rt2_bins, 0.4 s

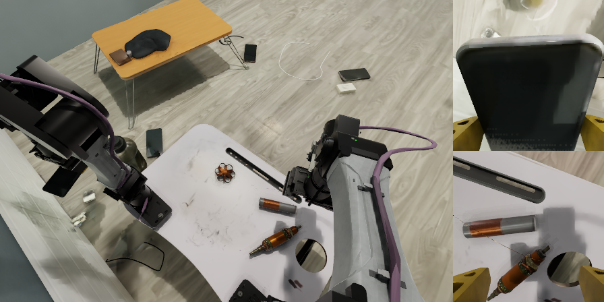R 260 -132 378, 7 2 -100, 36 -93 0, 64. L -71 437 317, -12 -5 -99, 35 -94 0, 70. Camera 0 -101 914, 38 32 -87, 65 -76 0

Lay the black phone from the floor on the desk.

0 128 128 128 128 128 128 78 211 131 128 128 128 73 176
